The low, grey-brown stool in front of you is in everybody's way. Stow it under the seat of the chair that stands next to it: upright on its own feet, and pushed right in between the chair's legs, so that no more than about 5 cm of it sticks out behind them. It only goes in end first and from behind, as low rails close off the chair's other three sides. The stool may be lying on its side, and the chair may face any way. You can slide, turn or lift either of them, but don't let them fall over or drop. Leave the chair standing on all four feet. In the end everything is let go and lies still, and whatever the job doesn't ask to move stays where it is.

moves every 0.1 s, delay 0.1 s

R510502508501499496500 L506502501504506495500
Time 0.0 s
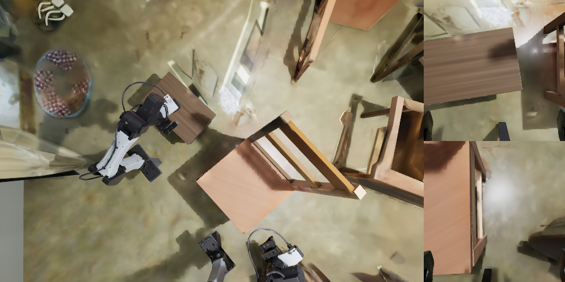C586 R570750162538587532562501422098 L454751300537589527562498422098

R520504516503499492500 L513505501507512491500
R524506522504498490500 L519504499510518488500
R522507521504499490500 L520500496512521486500
R521508520504500491500 L522499496513523487500
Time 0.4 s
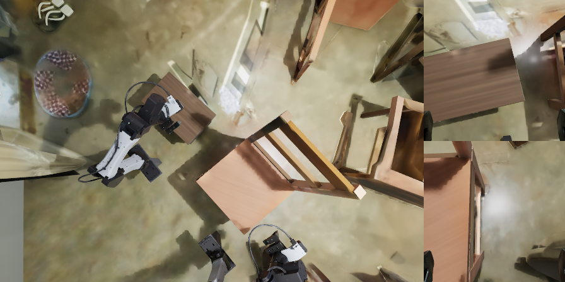C586 R578752170547579538565497424098 L460755302550581530550501414098

R520507520504501491500 L523500496513524487500
R518507519504501491500 L525501496513525488500
R517507519504501492500 L526501496513525489500
R515508518504501493500 L527500495514525489500
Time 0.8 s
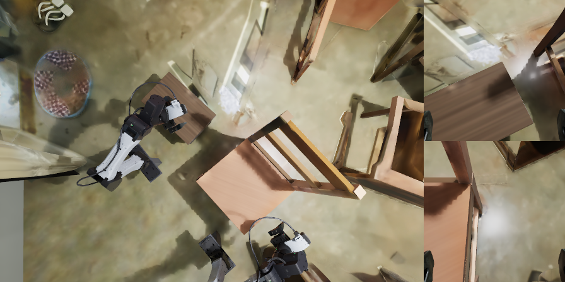C586 R584754177554572542566494425098 L467758303564572528533507406098

R515508519505501493500 L527500494515525489500
R514511519505501493500 L527500493515525489500
R513512518505501494500 L528500491515526489500
R512513517504501494500 L529501490515526489500
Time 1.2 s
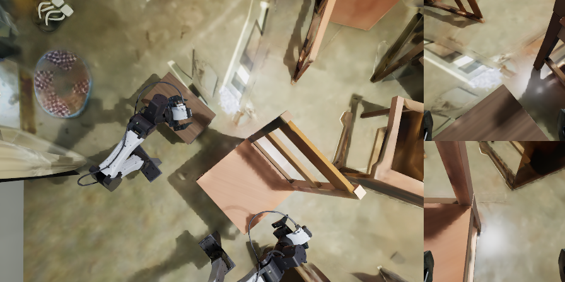C586 R589757184561563548566492426098 L475760304576560523514519403098

R512513517505501494500 L530505489515526490500
R510513517505501495500 L531509488514526491500
R509514517505502496500 L530510487514526492500
R508514517505502495500 L530510486515526491500
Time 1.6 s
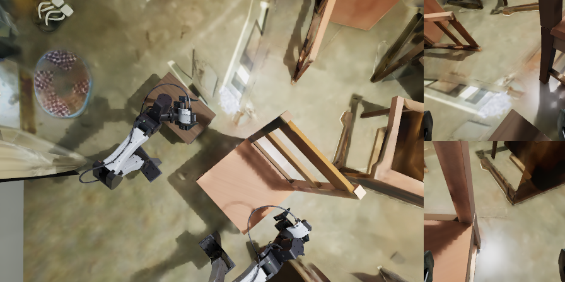C586 R592761190565555552567491426098 L483763304586549514496535406098

R508514516505502495500 L529510484515526491500
R507515514505502496500 L528513482515525491500
R507515513505502496500 L527514481515525490500
R505515513506501496500 L526515480515525490500
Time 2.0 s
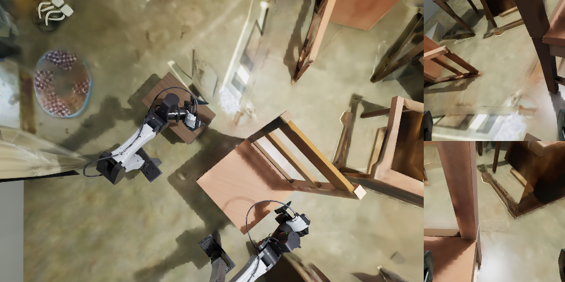C586 R595765196569545556566491426098 L494769301593537500478553418098

R504516513506501496500 L525517478514525490500
R503516513506501496500 L524518476515525490500
R503516513506501497500 L523519475515524490500
R502516511506502497500 L521520473515524489500
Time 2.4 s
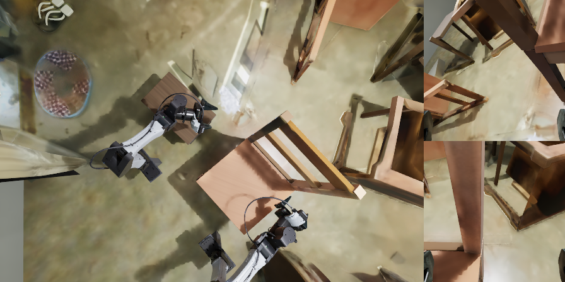C586 R596769200571537560567491426098 L501775298594530486469566432098

R502515511506502497500 L520522472514524489500
R501515510507502497500 L517525470514524489500
R502515509507502497500 L516526469514524489500
R501516508507502497500 L513528467514523488500
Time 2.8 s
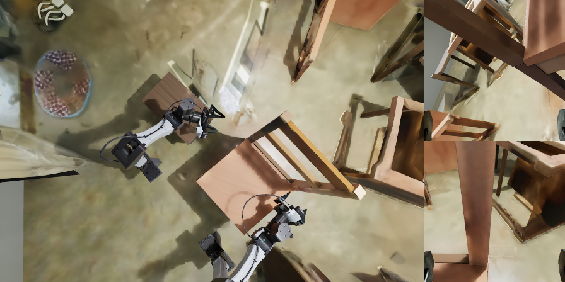C586 R596773204573527563566493425098 L508783291593522470465580451098

R500515508507502497500 L512529466514523487500
R500515507507502497500 L508532464513523487500
R500514507507502497500 L506533464513523487500
R500511504505502499500 L502522473508517492500
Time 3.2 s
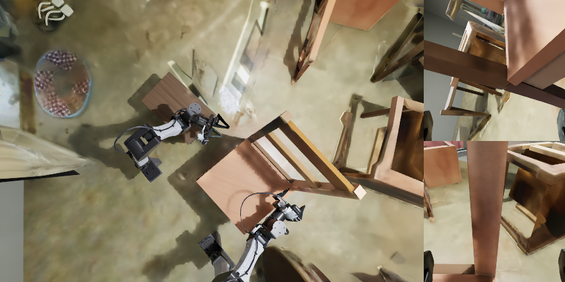C586 R596777207575516564566495425098 L512794283588515454470591471098

R500511503505502499500 L499523473508516491500
R501507504507502497500 L499522471510517488500
R500508503506502498500 L498524473507515492500
R500511503505502499500 L495527472507515492500
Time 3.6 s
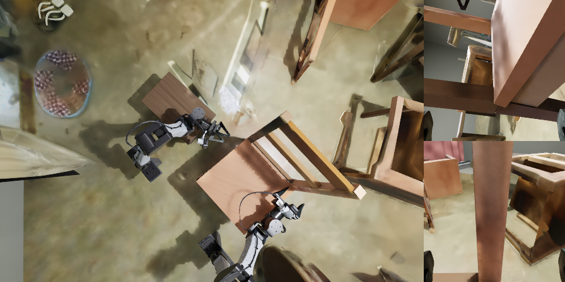C586 R596780208575510565566496425098 L513802276582512444475595483098

R500508502506502498500 L495523473509515489500
R501507502506502498500 L494526473508514490500
R501509502505501499500 L493524475506513492500
R501507502505501499500 L492518480505511493500
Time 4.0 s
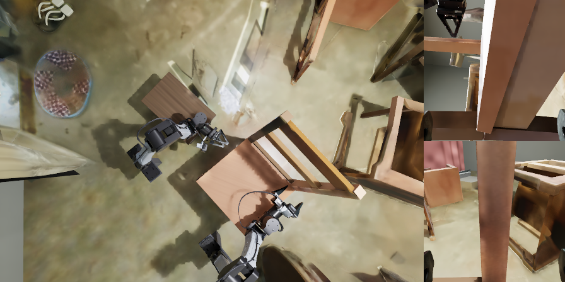C586 R596781209576501565565498424098 L513810269575508435485599496098

R500505501504501500500 L493514483504510494500
R500505501504501500500 L493512485503508495500
R500502501504502500500 L494510487502507496500
R501504501503502501500 L494510488502507497500
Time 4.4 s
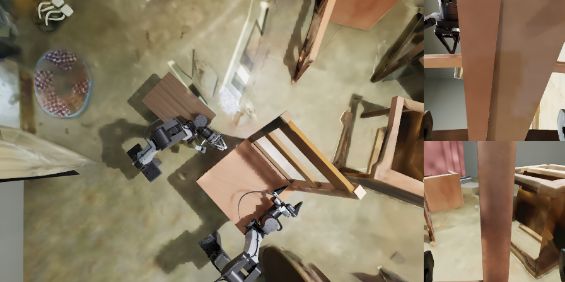C586 R595782209576498565565499424098 L512813266573507432490600500098

R501503500503501501500 L494509489502506497500
R501502500503501500500 L495509489502506496500
R501502500503501500500 L495509489502506497500
R501503500 L495508491501505499500
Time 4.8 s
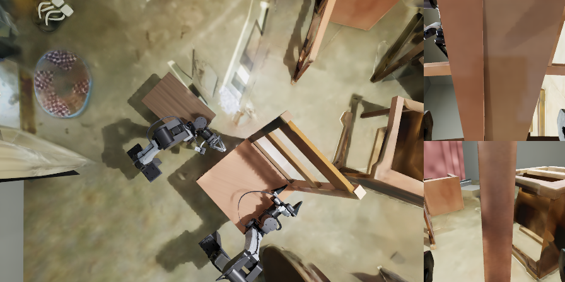C586 R595783210576497565565500424098 L511816264571506429493600502098

R501503500 L496504493501504499500
R501501499 L497503495500504499500
L497503495499504500500
L497503495499503500500
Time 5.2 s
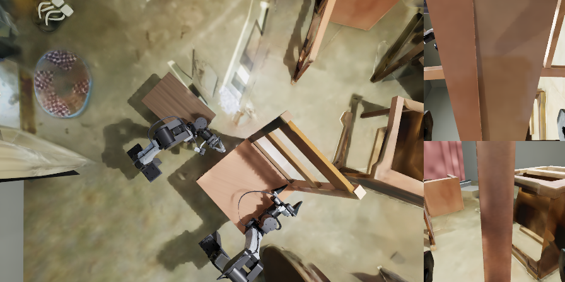C586 R596783210577496564564501423098 L511816264570506428494600503098

L497502496499503500500
L498502497
L499501498
hold
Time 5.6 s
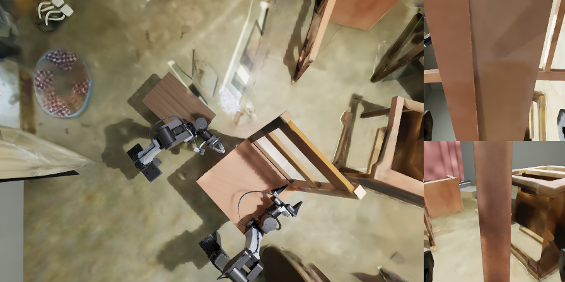C586 R596783209577496564564502423098 L510817263568506427494600502098

hold
hold
hold
R508500508500500500484 L504498495500502500500
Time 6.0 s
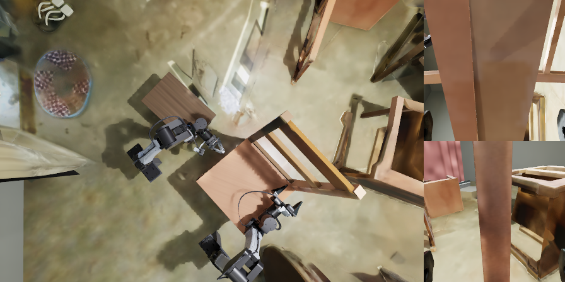C586 R596784209577497564564502423094 L510817262568506426494600502098

R517500515500500500484 L507496490500504499500
R525495522501500499492 L511496483500506499500
R528488524502500498500 L513498480499508499500
R527486522502500497500 L514499479499508499500
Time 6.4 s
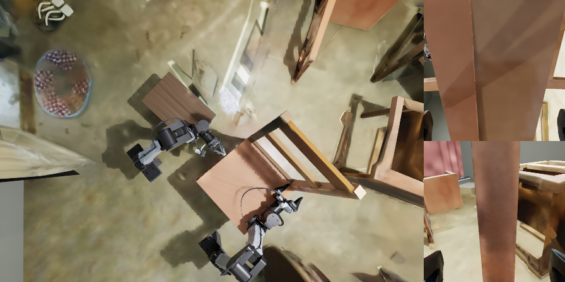C586 R601786215577499564564501423083 L513816257563505422496600503098

R525487519502500498500 L514499478498509500500
R521488516 L512498480498508500500
R518488514 L512498482498507500500
R514488511502500498500 L509499488498505501500
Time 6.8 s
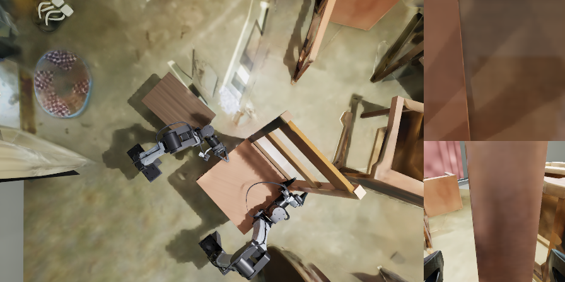C586 R607786220577498564564501423083 L517816250554503416498600502098

R512489508 L507500492499503501500
R509490506502499498460 L504499497499502501460
R508489504502499498460 L503499500500500500460
R507489503502499498460 L502499501500500500460
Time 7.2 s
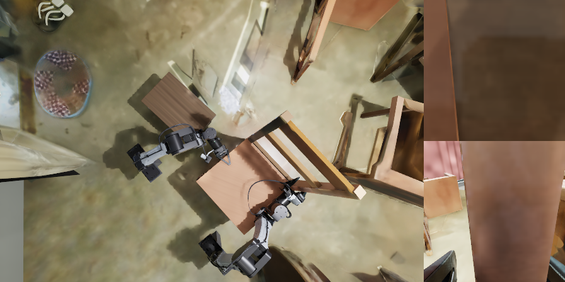C586 R608786221577498563563501423038 L518816248552502415497600501081

R507488503502500498460 L503499501500500500460
R505488505502499498468 L503499501500500500460
R504488505502498498473 L503499501
R505488505502498498473 L503498501
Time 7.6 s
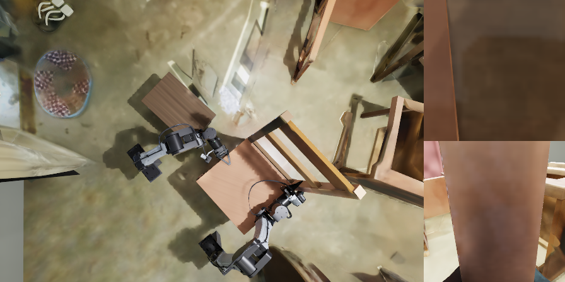C586 R609786220578498563563501422028 L518816248552502415497600501081

R505488505502498498473 L502499501
R505478505504499496490 L505489502502500496490
R505468506506499494490 L508479503503500493490
R505459505507499492490 L510470504504500489490
R506450505509498491490 L511462504505500486490
R505446505510498490490 L512458504506500485490
R505441505511498489490 L513453504507499483490
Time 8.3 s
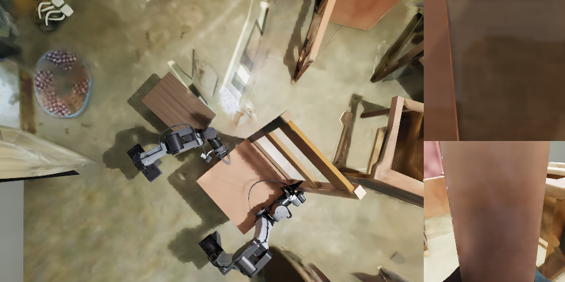C586 R609786220578498562562501422028 L518816248552502414497600501081

R504439506511498489490 L513451504507499483490
R504438506511498488490 L513449504507499482490
R504438506512498488490 L513450504507499482490
R505438505511498488490 L513450504507499482490
R505438505511498489490 L513450504507499482490
R504438506511498488490 L513450504507499482490
R504438506512498488490 L513450504507499482490
R504438506511498488490 L513450504507499482490
R504439506511498489490 L513451504507499483490
R503441506511498489490 L512452504507499483490
R502447503510500490490 L509456503506499485490
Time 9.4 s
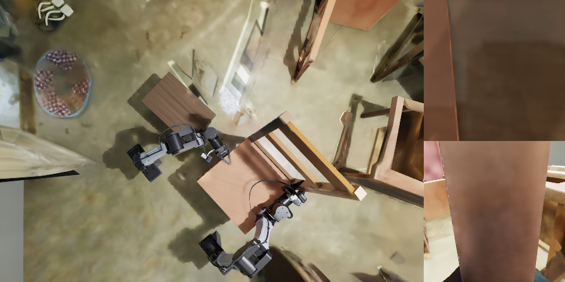C586 R610782222576494565565501424028 L520814249551501414501600503081

R501456500508500492490 L507460503505499487490
R501464497507502494490 L506464502504499489490
R501471495506503496490 L505468503504498491490
R502480495505503498490 L505472502503498493490
